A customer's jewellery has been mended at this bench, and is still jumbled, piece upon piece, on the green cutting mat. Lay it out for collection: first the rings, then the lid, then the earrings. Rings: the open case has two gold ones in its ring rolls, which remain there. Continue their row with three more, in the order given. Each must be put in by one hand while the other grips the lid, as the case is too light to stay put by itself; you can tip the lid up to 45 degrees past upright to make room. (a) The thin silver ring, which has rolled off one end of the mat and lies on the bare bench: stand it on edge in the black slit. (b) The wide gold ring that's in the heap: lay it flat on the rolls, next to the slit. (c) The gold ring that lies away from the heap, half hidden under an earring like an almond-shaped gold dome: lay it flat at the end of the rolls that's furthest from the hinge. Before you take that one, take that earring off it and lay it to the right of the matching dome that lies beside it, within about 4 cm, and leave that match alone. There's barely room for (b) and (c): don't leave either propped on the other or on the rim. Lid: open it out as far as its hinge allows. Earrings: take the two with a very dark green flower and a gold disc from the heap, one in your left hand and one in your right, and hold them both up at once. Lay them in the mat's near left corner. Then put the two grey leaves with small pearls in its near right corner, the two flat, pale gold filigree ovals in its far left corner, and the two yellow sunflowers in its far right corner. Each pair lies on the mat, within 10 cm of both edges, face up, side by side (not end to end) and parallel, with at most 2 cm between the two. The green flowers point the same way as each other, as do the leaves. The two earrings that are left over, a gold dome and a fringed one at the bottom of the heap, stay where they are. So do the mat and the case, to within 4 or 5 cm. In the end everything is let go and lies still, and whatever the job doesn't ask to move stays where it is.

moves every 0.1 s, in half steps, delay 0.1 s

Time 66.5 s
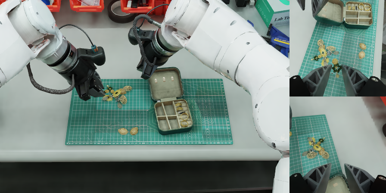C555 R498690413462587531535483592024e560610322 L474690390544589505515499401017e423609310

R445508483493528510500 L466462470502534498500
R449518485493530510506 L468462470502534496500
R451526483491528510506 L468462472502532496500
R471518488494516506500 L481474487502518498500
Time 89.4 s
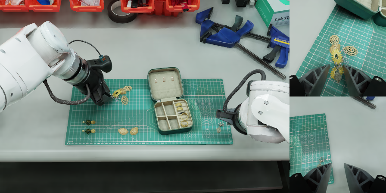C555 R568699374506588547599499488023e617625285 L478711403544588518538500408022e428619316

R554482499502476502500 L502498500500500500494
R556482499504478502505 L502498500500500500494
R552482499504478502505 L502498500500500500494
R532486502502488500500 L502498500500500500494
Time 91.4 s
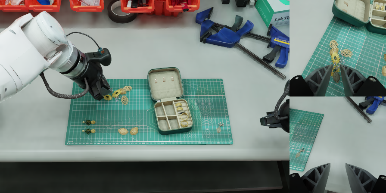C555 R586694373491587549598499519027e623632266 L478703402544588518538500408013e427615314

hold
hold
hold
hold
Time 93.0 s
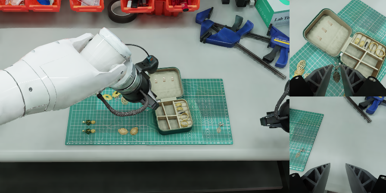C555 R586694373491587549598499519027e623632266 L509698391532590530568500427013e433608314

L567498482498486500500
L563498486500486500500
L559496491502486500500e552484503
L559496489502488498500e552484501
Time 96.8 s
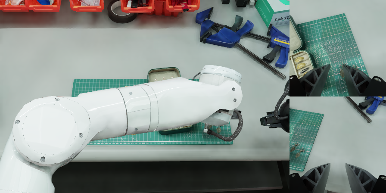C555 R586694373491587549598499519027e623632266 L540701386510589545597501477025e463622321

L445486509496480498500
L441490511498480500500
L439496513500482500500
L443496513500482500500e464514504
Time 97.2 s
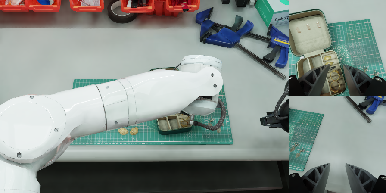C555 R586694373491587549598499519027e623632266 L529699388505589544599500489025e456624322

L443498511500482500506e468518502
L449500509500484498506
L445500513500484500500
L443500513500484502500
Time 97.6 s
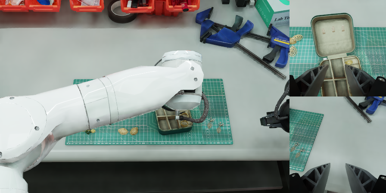C555 R586694373491587549598499519027e623632266 L516699391498589545600500504030e448626322

L443502513500482502500
L443502511500482500500
L443502513502484500505
L441502513502484500505
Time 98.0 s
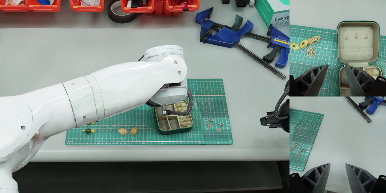C555 R586694373491587549598499519027e623632266 L505700394493589545599500515032e444626322

L466502506500490500500
L470504506500490502500
L468506506502488500500
L463506508502488500500
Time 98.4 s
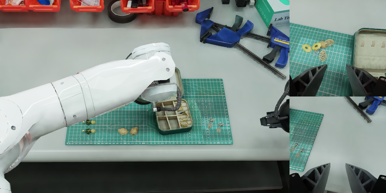C555 R586694373491587549598499519027e623632266 L498700396489589545597500524034e441626321

L480504503
L486506501500496502500
L482508503500496500500
L480508505500494500500
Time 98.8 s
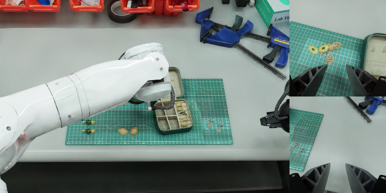C555 R586694373491587549598499519027e623632266 L493702397487589544596500528034e439626321

L484506503
L486506501500496500500
L486506503502494500500
L486506503
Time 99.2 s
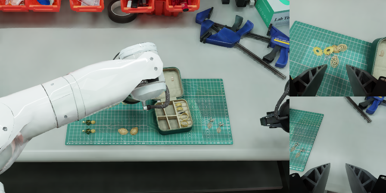C555 R586694373491587549598499519027e623632266 L490702397486588545595500531034e437627321

L492504500
L496502500
hold
hold
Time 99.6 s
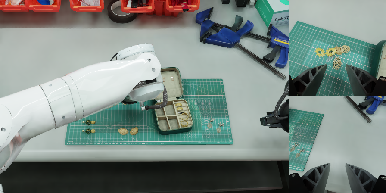C555 R586694373491587549598499519027e623632266 L489703398485588545595500532034e437628321

hold
L498520502
L496540506500498502500
L496546504498498502495
L500538502498500500495
L498522502
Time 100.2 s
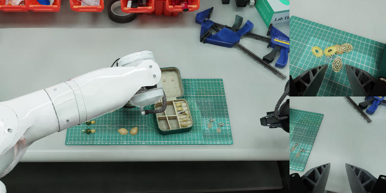C555 R586694373491587549598499519027e623632266 L489711398485588544595500532030e438630321

L500514500
L500506500500498500495
L500506498500500500495
L498506498500500500494
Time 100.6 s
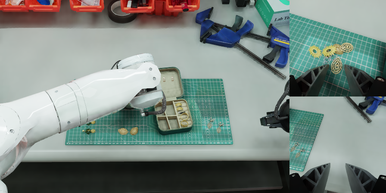C555 R586694373491587549598499519027e623632266 L489711399485588545595500532026e438631322

L498506496498500500494
L496506496498500502494
L496506496498498502494
L496506496498498502494
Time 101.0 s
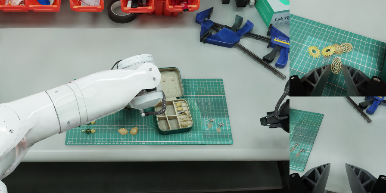C555 R586694373491587549598499519027e623632266 L489711399485588545595500532019e438631322

L498506496498500500494
L498506498498500500495
L496506498500500500495
L496494498500500500507
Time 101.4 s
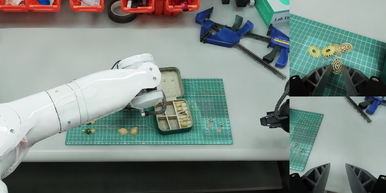C555 R586694373491587549598499519027e623632266 L489711399485588545595500532018e438631321

L496484498
L498462500
L502442504
L504458504
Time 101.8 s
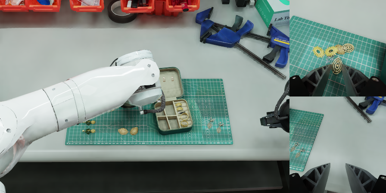C555 R586694373491587549598499519027e623632266 L488705399485588544595500532018e437629321

L504484504
hold
L502496500
L502496500
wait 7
L478496507498510500500
L455494514496522500500
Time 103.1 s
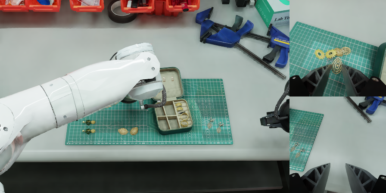C555 R586694373491587549598499519027e623632266 L487703400488589544597500526018e433627320

L437494518498524500500
L441498515500524500500
L441502513500524500500
L441504513498526500500
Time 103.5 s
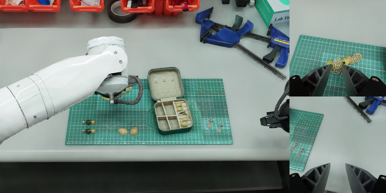C555 R586694373491587549598499519027e623632266 L475703403497589545600500506018e423627315

L439506513500524502500
L439506515500524500500
L443510513500524500500
L445510513502520500500
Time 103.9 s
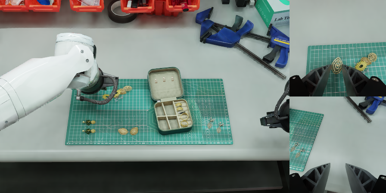C555 R586694373491587549598499519027e623632266 L464703406506589546599500487018e414628311

L462512504500514500500
L472518502500512500500
L480522503500512500500
L478522503498510500500
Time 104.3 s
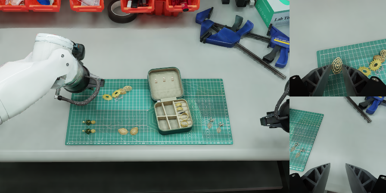C555 R586694373491587549598499519027e623632266 L460706407510588546598500479018e410630308

L482518501500508500500
L482516501500506500500
L490512499e500484498
L492514498e504480500
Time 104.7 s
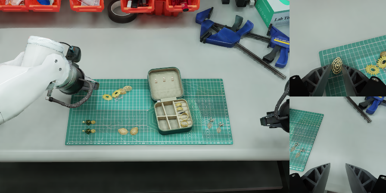C555 R586694373491587549598499519027e623632266 L458708408513588545596499474018e409631307

L492514500500502504500
L496518498
L498512498
L496510498500500500514
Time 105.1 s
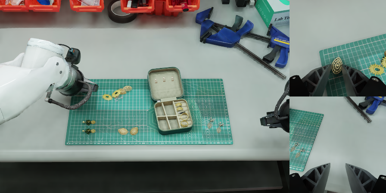C555 R586694373491587549598499519027e623632266 L457710408512588545596500473021e410628308

L498506498500500500508e500490500
L498506496e502490500
L498502498
hold
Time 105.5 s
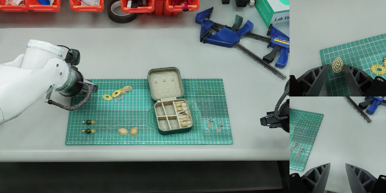C555 R586694373491587549598499519027e623632266 L457710408512588545596500473027e410628308

hold
hold
hold
hold
hold
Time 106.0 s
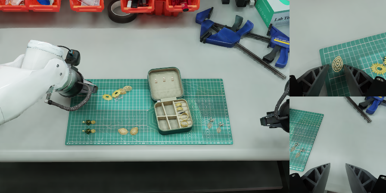C555 R586694373491587549598499519027e623632266 L456711408512588545596501473027e410627307

hold
L500480500500506500500
L502458500498512500500
L516456505498520500500
L534466508500526500500
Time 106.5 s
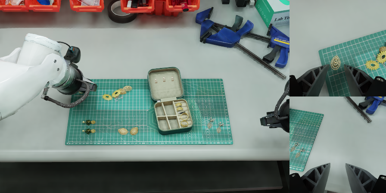C555 R586694373491587549598499519027e623632266 L460705408518589542592500461027e412624308

L546482505500526502504e529472516
L548490505500526502500e535468516
L544496504500526502500
L542498506500524502500
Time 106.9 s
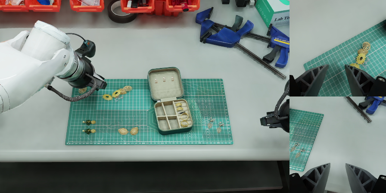C555 R586694373491587549598499519027e623632266 L470703408525589537584500445030e417621311

L546498507500524500500
L548498505500524500500
L540500504502522500506e537482514
L534502504502520500506e535482512
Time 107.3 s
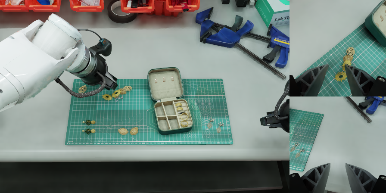C555 R586694373491587549598499519027e623632266 L481702408533589533572499430032e423620314

L520502503500514502500
L510502505500506502500
L510502505502506500500
L512504503502508500500
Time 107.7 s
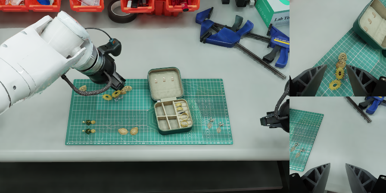C555 R586694373491587549598499519027e623632266 L485702409535589530566500425035e428618316

L514504501500508500500
L514504501500508500500
L510504503500506500500
L510504503500506500500e518494505
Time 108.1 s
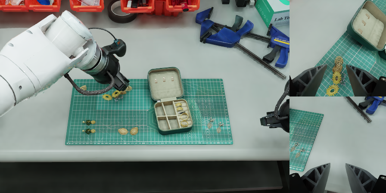C555 R586694373491587549598499519027e623632266 L488703409538588528561499421035e430618317

L510504503502506500500e516494503
hold
hold
hold
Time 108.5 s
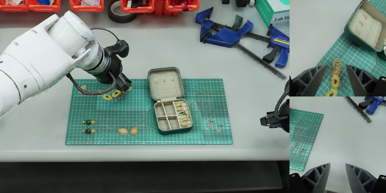C555 R586694373491587549598499519027e623632266 L489703409538588528560500420035e432618317

hold
L504518504500500500496
L508538506
L506544504498498500495
L502536502
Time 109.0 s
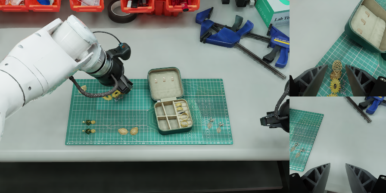C555 R586694373491587549598499519027e623632266 L490708410538588528560500420031e433620318

L500522502
L500514500
L500506502500500500495
L498502502500500500495
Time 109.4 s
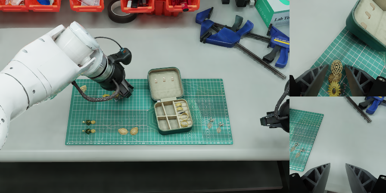C555 R586694373491587549598499519027e623632266 L491711410538588528560500420027e434622319

L498502502500500500494
L498502500500500500494
L498502500500500500494
L498500500500500500494
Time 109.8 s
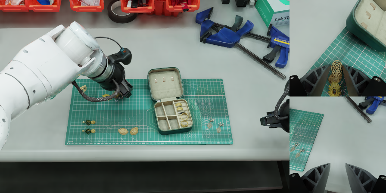C555 R586694373491587549598499519027e623632266 L491711410538588528560500420019e434623319

L498500500500500500494
L498500500500500500494
L498500500500500500495
L500500500500500500495
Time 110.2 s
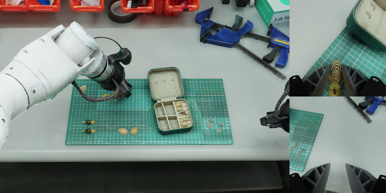C555 R586694373491587549598499519027e623632266 L490711410538588528560500420018e434622319

L500488500500500500507
L500476500
L500460502
L500452502
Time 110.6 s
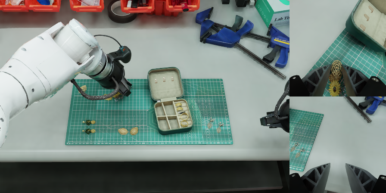C555 R586694373491587549598499519027e623632266 L490708410538588527560499420018e433621318

L502468502
L502488502
hold
hold
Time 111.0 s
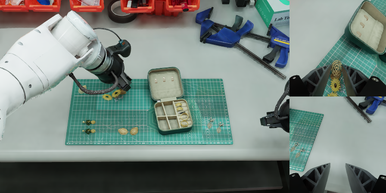C555 R586694373491587549598499519027e622628268 L490704410538588528560500420018e432618317

hold
R471500508498492500500 L486496497502492500500
R441500517498486500500 L470494494502484500500
R437498516496482496500 L468492492502482498500
R435502514496482498500e459414548 L470494492504482496500
R435502520498482498500e455424548 L468496490504484496500
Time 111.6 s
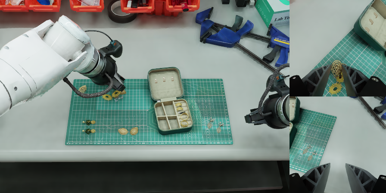C555 R570694377484587546595500532027e616614276 L482703409534587536571501430018e424617314

R439508515496482496500 L469498488502484498500
R435508516498484498505 L470500490502482496500
R431504518500484500505 L470500490504482496500
R433506518498482500500 L468502490504484496500
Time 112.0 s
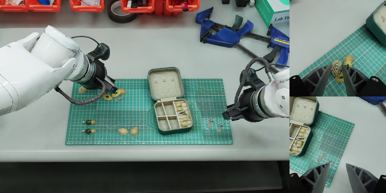C555 R558695380480588543591500542032e609605285 L475704408530586542579502439018e417618310

R433504520498482500500e453470547 L470502490504484496500
R433504520500482500500e451472545 L468506492504482496500
R435506518500482498500 L470506492504482494500
R435508518500482498500 L474514493504484494500
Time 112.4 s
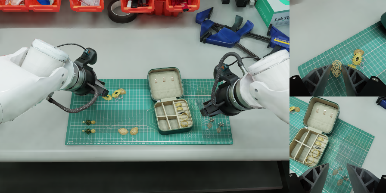C555 R542697385474588539584500555032e599601295 L467705406526583549587501451018e410619305

R431504520500482500500 L480524493506484494500
R431504518500482502500 L482530491504484496500
R431504520500482502500 L490528491500490498500
R431506520500482500500 L498522496
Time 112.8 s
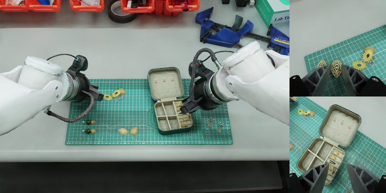C555 R530698388469588535577501564032e592601303 L464709405524581554591500459018e407621303

R445504517502486500500 L500516498
R451504513502488500500 L500510498500500500514
R449504513500488500500 L500504500500500500508
R443504515500486502500
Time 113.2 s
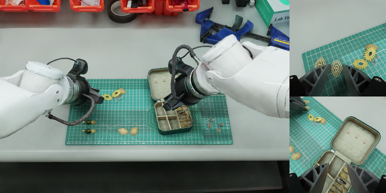C555 R517699391465588532569501573032e584602310 L464711405524581554591500460027e407622303

R445504517502486502500
R447504515502486502505 L498484500500502500500
R445504515502486502505 L498466500500506500500
R447504515502486500500 L488448503502518498505
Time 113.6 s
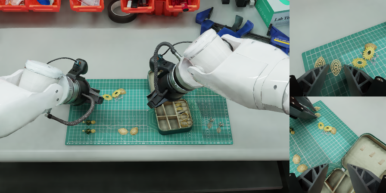C555 R507700394461587529562501579036e577604314 L464708405525581553590500457027e406621302

R445504515500486500500 L478442505504528498505
R445504515502488502500 L456448508506528498508
R447506517502488502500 L450454505506530496506
R445506515502486502500 L464474506504516498500
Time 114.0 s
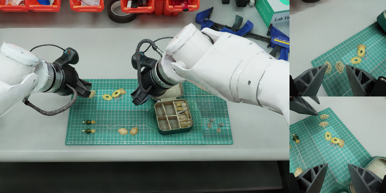C555 R495701397457587526553501585036e568607319 L458697405539579548577500437035e403619298

R445504517502486502500 L484490505
R469502508502492502500 L500500500
R473504509502494502500 L500500500
R469506510502492500500
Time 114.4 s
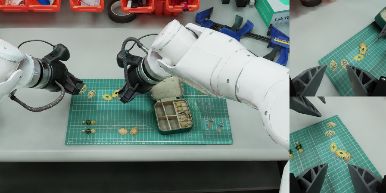C555 R488701399455586524548501588036e562610322 L457697405539579548577500436036e402618297

R465504508502492500500
R480500505
R484502505500496502500e494516508
R482506503e492518508
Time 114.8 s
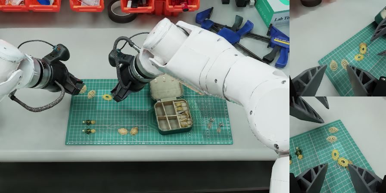C555 R483702401453585523544500590036e558612323 L457697405539579548577500436036e402618297

R482506503500496502500
R484502503
R488504505500496500500
R486504503
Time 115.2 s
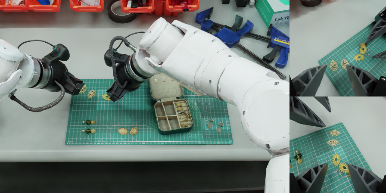C555 R480703401452585521541501591036e556615324 L457697405539579548577500436036e402618297

R486504503502496500500
R492504502
hold
hold
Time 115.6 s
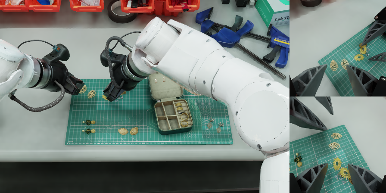C555 R478703402451585521540500592036e554617325 L457697405539579548577500436036e402618297

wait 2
R496520502500492500496
R490540503498482500500
R494544502498486500495
R498534506500492500500
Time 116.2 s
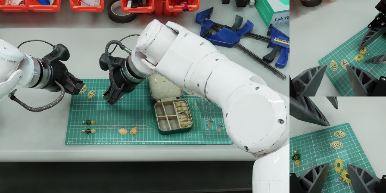C555 R477709402450585516531501595032e551621326 L457697405539579548577500436036e402618297

R500520504
R500514502
R500506502502502500495
R502506500500502500495
